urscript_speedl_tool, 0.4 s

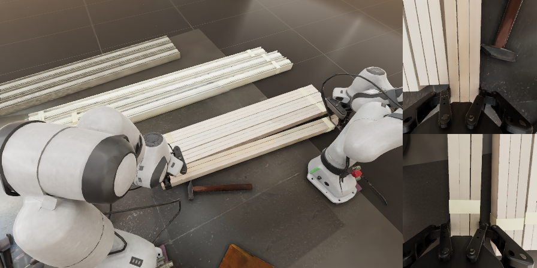R 710 950 718, -3 100 -1, -35 0 94, 64. L -161 957 391, 0 100 -1, 35 -1 -94, 64. Camera 979, 0 83 56, 100 0 0

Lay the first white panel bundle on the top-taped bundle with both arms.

speedl(in_tool([-0.008, 0.047, -0.108, 0.00, 0.01, 0.00]), a=5) # right
rq_move(185) # right
speedl(in_tool([0.011, -0.040, -0.108, -0.01, 0.00, 0.00]), a=5) # left
rq_move(187) # left
